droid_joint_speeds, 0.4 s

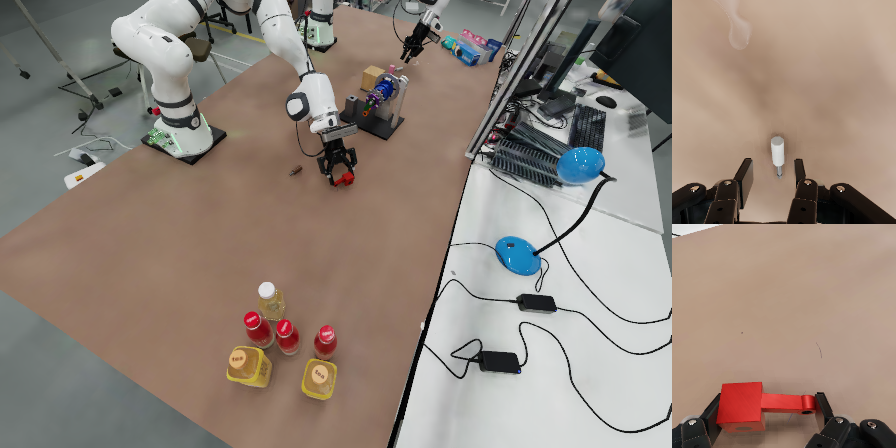R joints 83 62 -53 -130 56 179 31, 589 -432 34, 54 -41 -74, -58 -82 4, 77. L joints -11 28 17 -117 -30 122 -24, 509 515 57, -26 -33 -91, 78 -63 0, 39. Camera 834 -1081 767, -20 53 -83, 89 44 6

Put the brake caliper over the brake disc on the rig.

[0.02, 0.02, -0.01, 0.01, 0.08, -0.02, -0.06, 0.39, 0.00, 0.00, 0.00, 0.00, 0.00, 0.00, 0.00, 0.58]
